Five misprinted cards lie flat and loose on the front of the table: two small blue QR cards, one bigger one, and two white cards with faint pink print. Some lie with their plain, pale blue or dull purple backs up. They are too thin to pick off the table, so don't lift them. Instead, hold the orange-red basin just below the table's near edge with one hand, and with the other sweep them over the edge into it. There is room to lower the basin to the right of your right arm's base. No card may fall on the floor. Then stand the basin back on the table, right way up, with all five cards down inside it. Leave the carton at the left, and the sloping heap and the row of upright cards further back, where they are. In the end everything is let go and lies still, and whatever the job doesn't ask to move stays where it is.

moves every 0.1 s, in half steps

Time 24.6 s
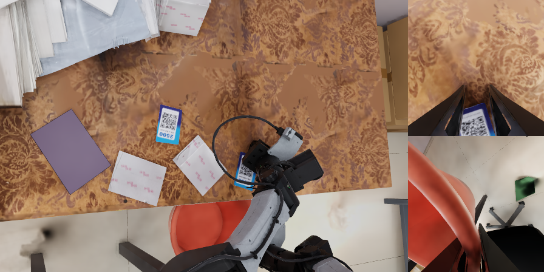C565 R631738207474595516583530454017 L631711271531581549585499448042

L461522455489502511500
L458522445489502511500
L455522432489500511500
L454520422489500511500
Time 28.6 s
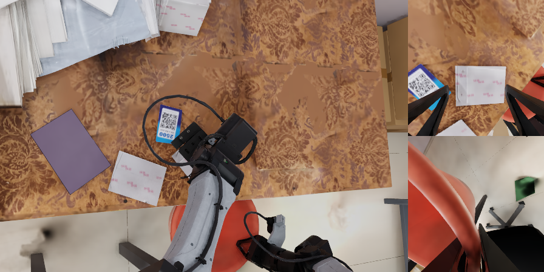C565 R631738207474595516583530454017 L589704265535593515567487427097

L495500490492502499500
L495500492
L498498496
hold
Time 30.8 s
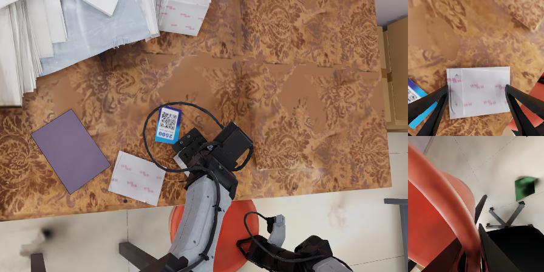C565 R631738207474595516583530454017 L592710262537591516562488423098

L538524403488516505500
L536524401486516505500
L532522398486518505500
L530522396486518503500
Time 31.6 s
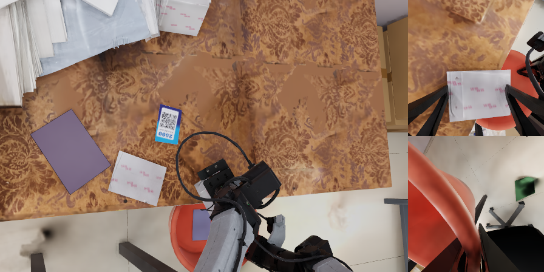C565 R631738207474595516583530454017 L606710243539591510548489413098

L514522403484516505500
L514522403484516505500
L512502419485510507500
L513482437485506507500
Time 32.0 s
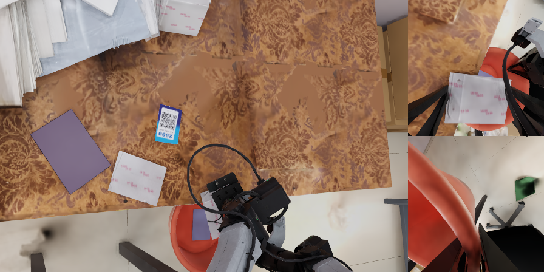C565 R631738207474595516583530454017 L610710235539592506542488410098

L484472469485494507500
L460466499490482503500
R484500499 L434470519494470502500
R468500497 L417468534498464500500
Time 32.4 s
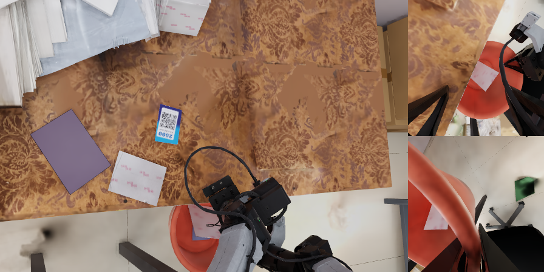C565 R631739207474595516584530454017 L605708235536593503548485414098

R454500496 L411470537500462498500
R444496498 L413476537502462498500
R448492502 L415482537504462498500
R450492504504504494490 L421482540504462498500
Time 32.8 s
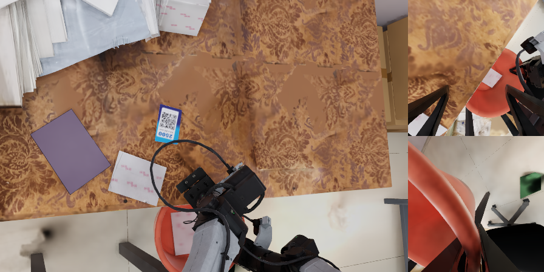C565 R620739205472595513584531455017 L590706240534594508563483424098

R450494504504504494490 L422482544506462498500
R447496506506504494490 L422482546506462496500
R447496508506504496490 L418484544506462498500
R455496510508506497490 L418486544506462498500
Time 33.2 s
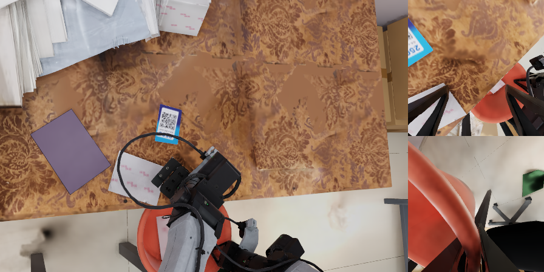C565 R610739204473596512585529456017 L578705248532594514576483437098

R463496513508508497490 L418486544508464499500
R467496513508508497490 L418488542508464499500
R481496515508508499490 L421490540506464498500
R493496515508508499490 L429490536506466498500
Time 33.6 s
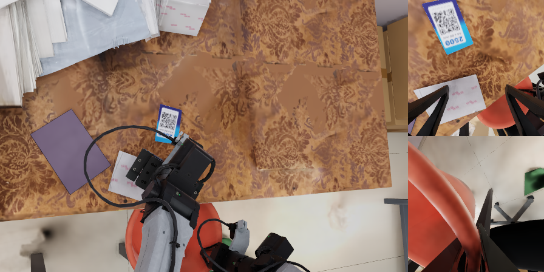C565 R605738204474596512585528455017 L565705255529594520586483452098

R503496516508506499490 L439492531506472500500
R503496516510504499490 L448492524506476500500
R501496514510502499490 L461490517508480501500
R501496514510502499490 L467490513508484501500
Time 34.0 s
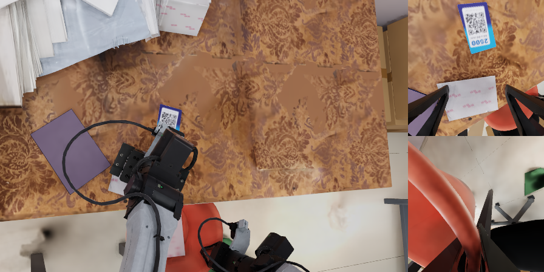C565 R605738204475596513584528454017 L557705259526594523591484461098

R501496510508502499490 L471490512508486501500
R501498508 L473490512506486500500
L473490510506486500500
L475492508506488500500
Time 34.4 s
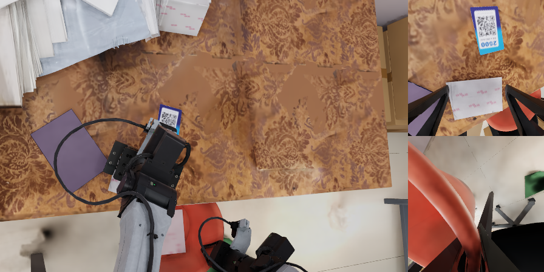C565 R605738206475596516584529454017 L554705260525594524592484465098

L477492508506488500500
L477492508506488500500
L482492505506490500500
L486492503506492500500
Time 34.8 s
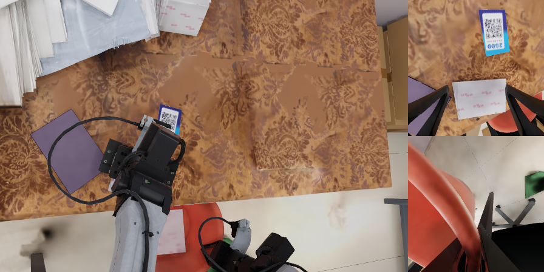C565 R605738206475595517584530454017 L552705262525594525594484469098

L490492499506494500500
L492490499506494500500
L492490499506494500500
L492490499506494500500
L494490502506496500500
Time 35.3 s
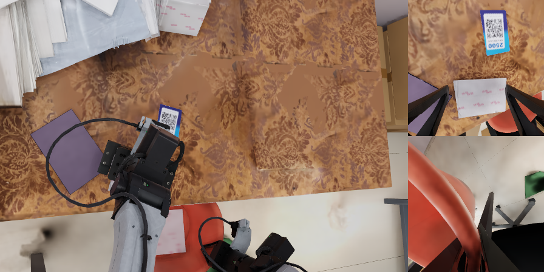C565 R605738206475595517584530454017 L551705261525593527594484470098

L496494502
hold
hold
hold
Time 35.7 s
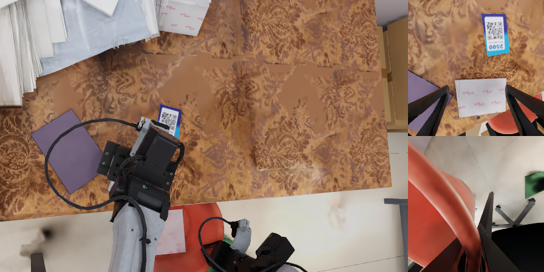C565 R605738206475595517584530454017 L551704262524593529594484470098

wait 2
L496516500
L492532499
L492540499
L496540502
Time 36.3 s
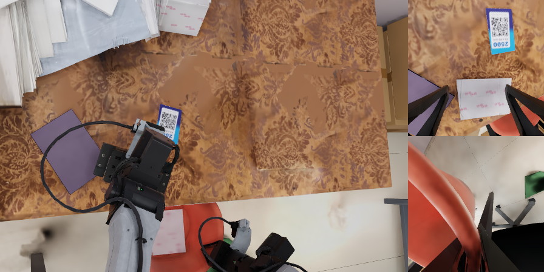C565 R605738206475595517584530454017 L550707261524592529595484471098

L500536498
L499538492
L495538486
L495534484
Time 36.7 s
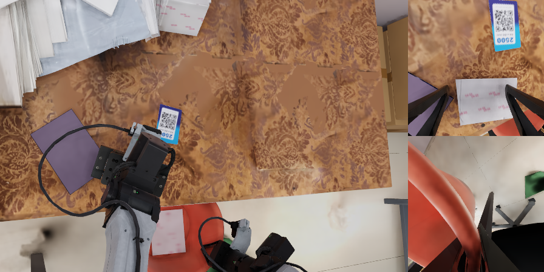C565 R605738206475595517584530454017 L549710260524592531595484471098

L511526483
L524526476494502502500
L538526471492502503500
L549526466490502501500
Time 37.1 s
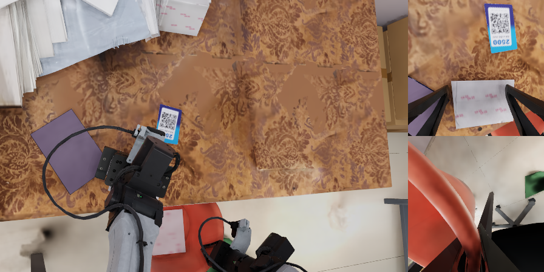C565 R605738206475595516584530454017 L552710260524591533595485471098

L555526466490502501500
L555526468490500503500
L559526471490500503500
L563526471488500501500
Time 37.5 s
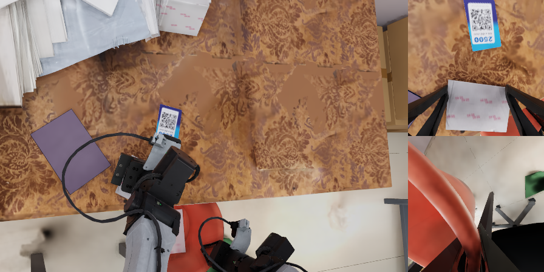C565 R605738206475595516584530454017 L560710257524591534594486470098

L535514487488500501500
L508502503488498501500
L487486507488502501500
L479470510490504501500
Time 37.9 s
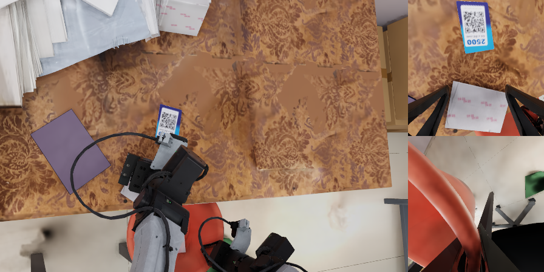C565 R605738206475595516584530454017 L562708258524592532595485472098

L477472492492516501500
L480476474494528502500
L485480465496532500500
L487490465496530502500
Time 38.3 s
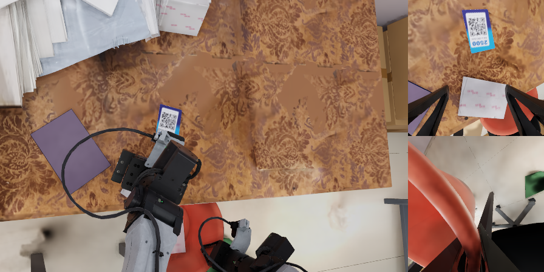C565 R605738206475595516584530454017 L558704257526592530592485465098

L489502463494528502500
L491506467494524502500
L490506469494524502500
L492502473496522502500
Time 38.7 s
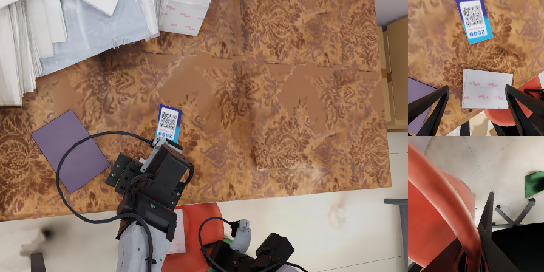C565 R605738206475595516584530454017 L556704253528592526589486457098

L492502475496522500500
L494502475496520500500
L496502480494516500500
L501502484494512500500
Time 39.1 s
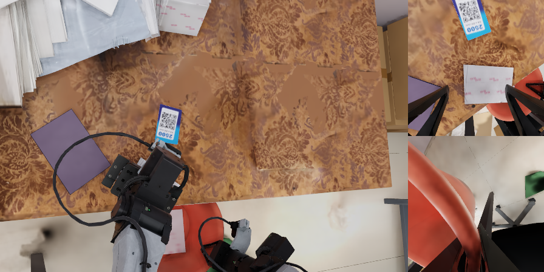C565 R605738206475595516584530454017 L554704252529592525586486451098

L503502486496510500500
L503502488496508500500
L503502488496506500500
L503502488496506500500
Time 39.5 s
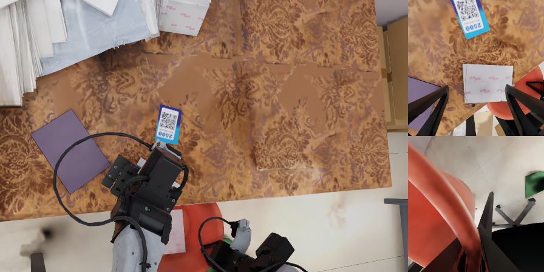C565 R605738206475595516584530454017 L554704251529593524585486450098

L503502490496504498500
L503502492
L502502496
hold
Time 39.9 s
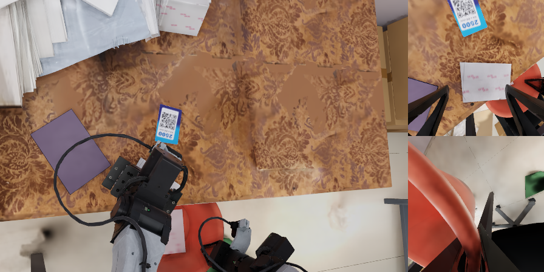C565 R605738206475595516584530454017 L555704250531593522584484448098

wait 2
L504516502500498502500
L508532503500494502500
L508540503
L506544504
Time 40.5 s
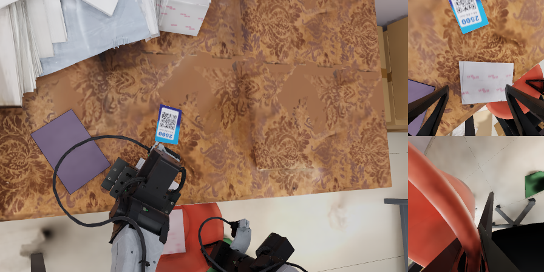C565 R605738206475595516584530454017 L554707249531593521585484449098

L502540500
L500534498
L498530494
L497528492
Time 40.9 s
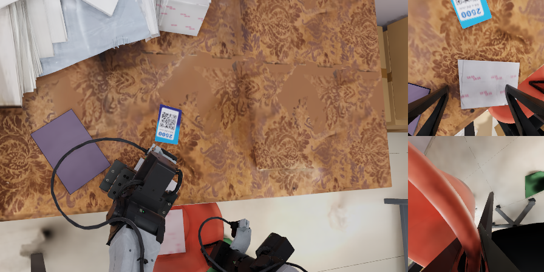C565 R605738206475595516584530454017 L554710249531592523585484449098

L509528483
L522526474
L533526466494498504500
L539526461492498501500
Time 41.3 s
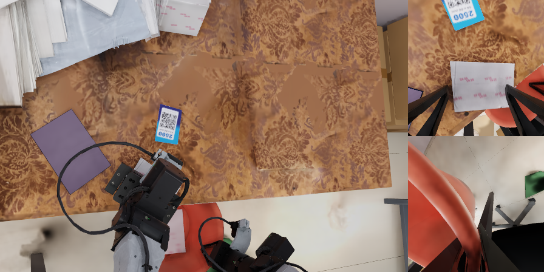C565 R605738206475595516584530454017 L558710247531591526584486448098

L546526457490496501500
L552526452490498503500
L556526448490498503500
L556526448490498503500
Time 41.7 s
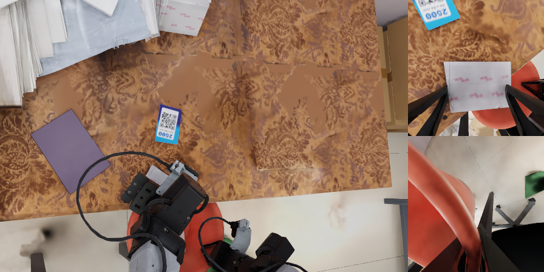C565 R605738206475595516584530454017 L566710242532591526583486446098

L556526452490496503500
L558524452490496503500
L556524454490496503500
L554524454490498503500
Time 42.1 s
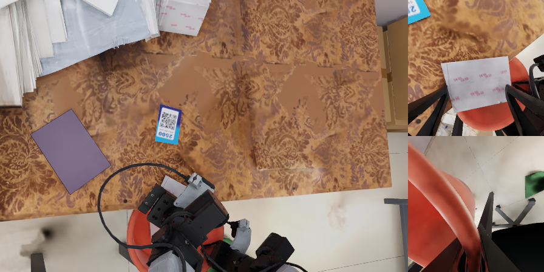C565 R605738206475595516584530454017 L575710236532591525582486445098

L552524456490498503500
L552524456490498503500
L552524456490498503500
L550524456490498503500
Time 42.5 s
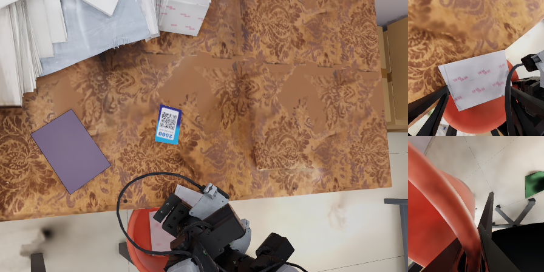C565 R605738206475595516584530454017 L583710231533591525581486443098

L540504471490496505500
L533484487490496505500
L516476525494486504460
L501474558500476504460
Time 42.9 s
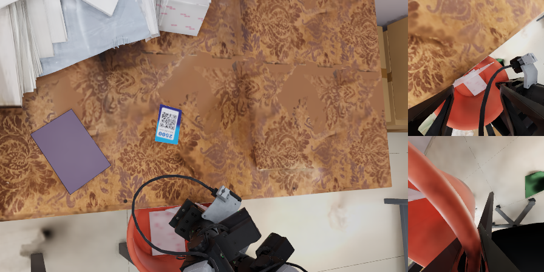C565 R605738206475595516584530454017 L588706230533592523582485445069

L494490550500478506463
L479504563499472508483
L475510568501468510491
L471506586505462508500
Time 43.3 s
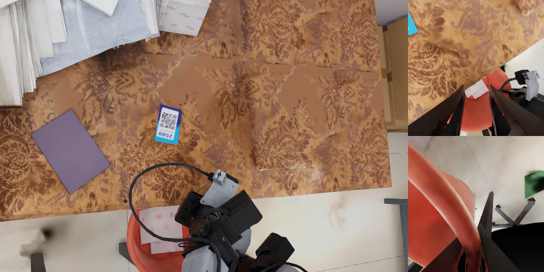C565 R605738206475596516584529454017 L586705239529592526588485455043

L470502596507460509500
L470502598509460509500
L470504598509460509500
L468506596507458511500
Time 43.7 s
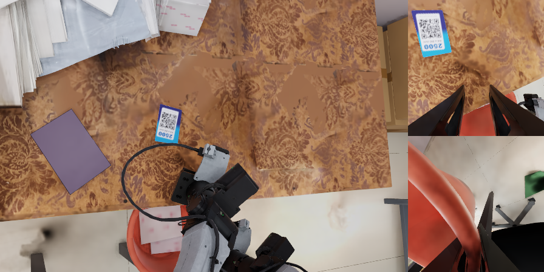C565 R605738206475596516584529454017 L582704253521592533595488471043

L466506596507458511500
L466506596507458511500
L464510595507458513500
L462512595505458512500
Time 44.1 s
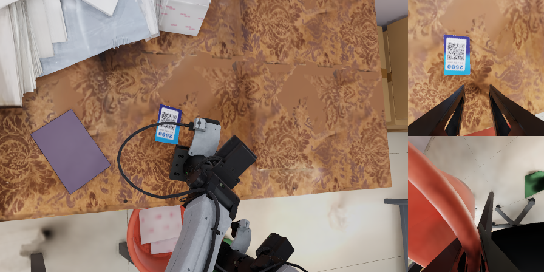C565 R605738206475596516584529454017 L578703268512591539599491489043

L462514593505458512500
L461514589505458514500
L461516581505462514500
L464518569503466514500
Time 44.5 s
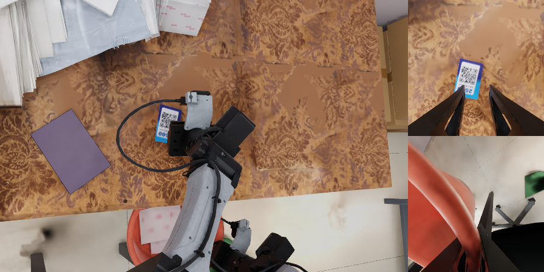C565 R605738206475596516584529454017 L574703282503591542600494506043

L467518558501470512500
L473518542501476512500
L475518534501478510500
L478518528501482510500
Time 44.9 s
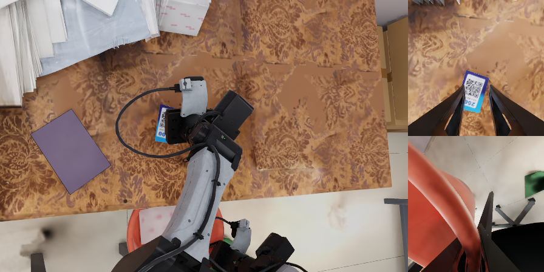C565 R605738206475596516584529454017 L572704288497590543599496516042

L480518528501482510500
L480518528501484510500
L482518527501484510500
L482518527501484510500
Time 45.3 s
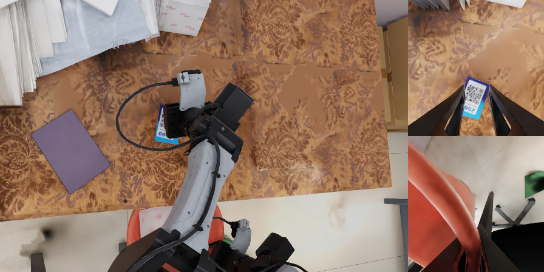C565 R605738206475596516584529454017 L571704291494590543598497520042

L482518525501484510500
L482518523501486508500
L483518515501488508500
L483518511501490508500
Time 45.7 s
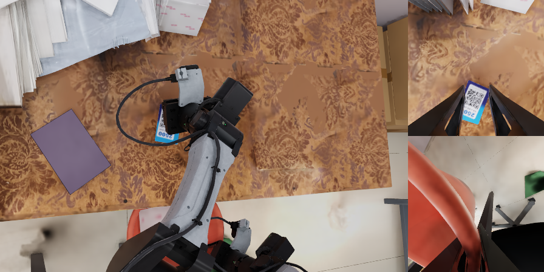C565 R605738206475596516584529454017 L570704293492590542597498523042

L487516509501492508500
L489516509501494508500
L489516509501494508500
L489516511501494508500
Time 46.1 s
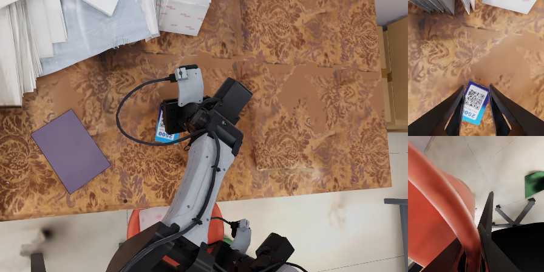C565 R605738206475596516584529454017 L569705294491590542597499524042

L491516509502494506500
L494510506500496504500
L496502504
L498496502
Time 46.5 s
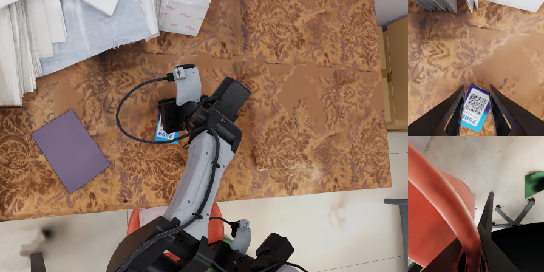C565 R605738206475596516584529454017 L568706294488590542597501526042

hold
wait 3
L498516500
L494532502
L494542502
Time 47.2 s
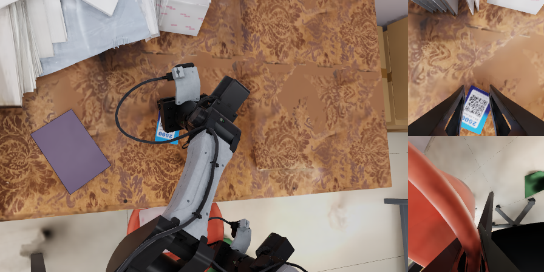C565 R605738206475596516584529454017 L568707295487590543596501527042

L494546500
L500540494
L503532490
L505526486
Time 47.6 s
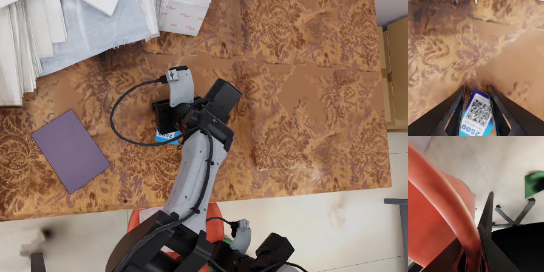C565 R605738206475596516584529454017 L567711295487590542596501527042

L507522485
L509520467
L512520449
L516520431
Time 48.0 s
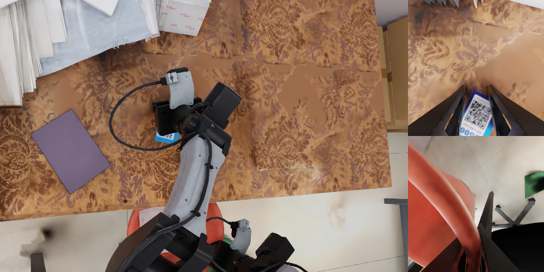C565 R605738206475596516584529454017 L567711294487587547596499528042

L519520417492502499500
L524520400490502499500
L527520390488504499500
L529520382488504497500
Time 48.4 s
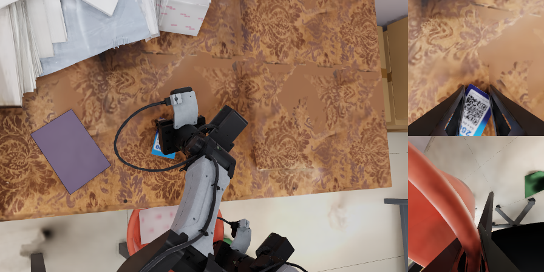C565 R605738206475596516584529454017 L569712284485586548596500529042

L530520380488504497500
L530520380488504497500
L527520382486502497500
L527520382486502497500
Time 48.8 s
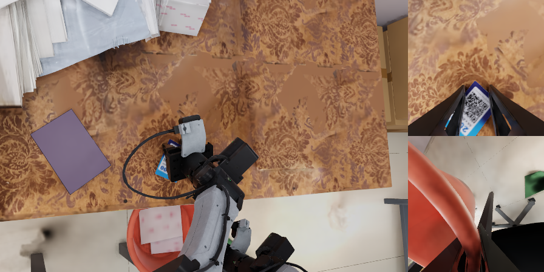C565 R605738206475596516584529454017 L573711270486586549596500528042

L526520380486502497500
L524520378486502499500
L522520377484500499500
L519520385484500499500
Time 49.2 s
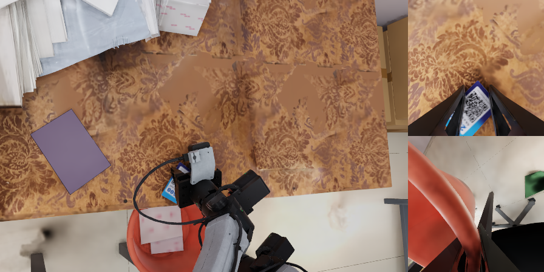C565 R605738206475596516584529454017 L579711256487585550596499526042

L513520391484498499500
L510520398484498499500
L508520400482498499500
L506520402482500501500
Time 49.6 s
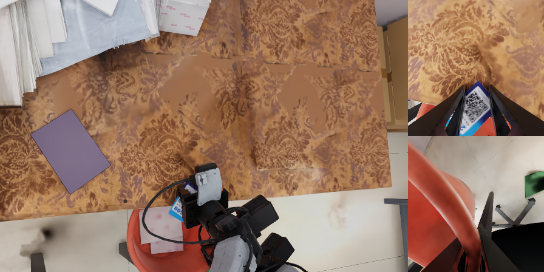C565 R605738206475596516584529454017 L582711246487585550596498527042

L506520402482500501500
L500498426482500501500
L494478449484500501500
L462474477486488501540
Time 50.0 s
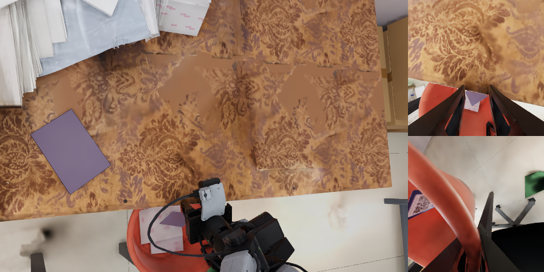C565 R605738206475596516584529454017 L583711238487587547596500527052

L438472499492478499540
L435472511498476498521
L420478516500474500500
L415484513502472502500
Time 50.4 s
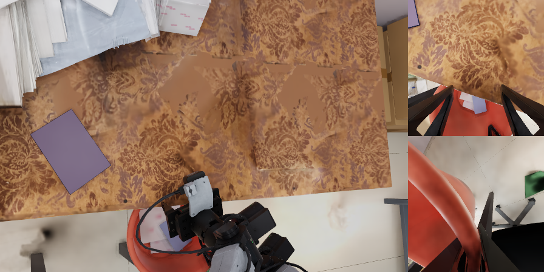C565 R605738206475596516584529454017 L574709241482588544592499539082

L406486517502470504500
L404484522504468504500
L404482524506468504500
L404482522507470507500
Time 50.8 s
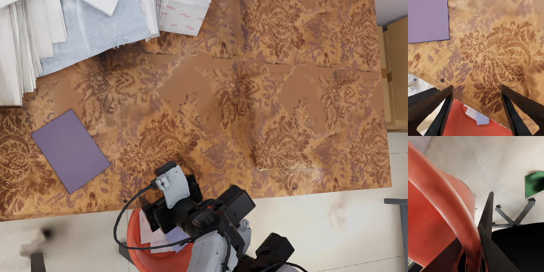C565 R605738206475596516584529454017 L560708247473587541583500555082

L404484522506470506500
L404484522506470506500
L406484523506468506500
L406484521506470506500
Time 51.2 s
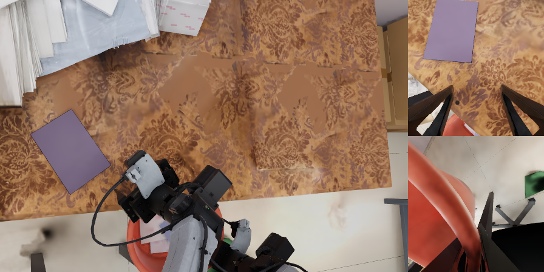C565 R605738206475596516584529454017 L546707253464586538572500569082

L406486521505470508500
L406486521505470508500
L406488521503470508500
L408490519503470508500
